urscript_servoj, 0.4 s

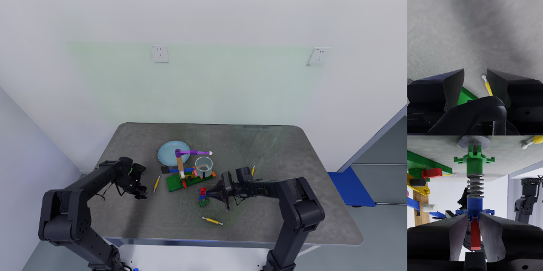R joints 14 106 46 -1 -68 -59, 279 -58 105, -7 96 -26, -100 -7 1, 14. L joints 3 93 60 -54 19 34, 282 260 68, 2 -32 -95, 51 82 -27, 31. Camera -75 -39 849, 70 1 -71, 2 -100 0
servoj([0.2473, 1.8430, 0.8075, -0.0236, -1.1903, -1.0355]) # right
rq_move(216) # right
servoj([0.0483, 1.6269, 1.0434, -0.9487, 0.3379, 0.5851]) # left
rq_move(164) # left

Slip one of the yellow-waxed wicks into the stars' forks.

rq_move(255) # right
servoj([-0.0576, 1.8984, 1.3508, -1.0747, 0.1309, 0.2531]) # left
rq_move(161) # left
